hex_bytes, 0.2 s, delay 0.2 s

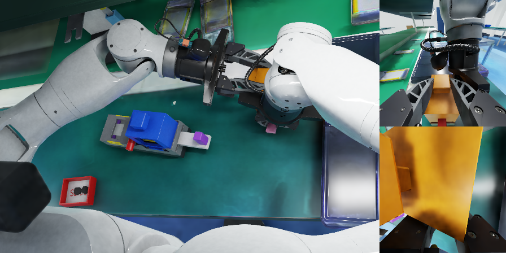R -212 779 354, -42 90 9, 87 43 -26, 19. L -195 695 413, 88 41 -26, -29 2 -96, 30. Camera 817, -41 82 41, 89 45 0

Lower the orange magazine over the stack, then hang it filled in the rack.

80D8037FD800800800FFF800800800800800800FFF
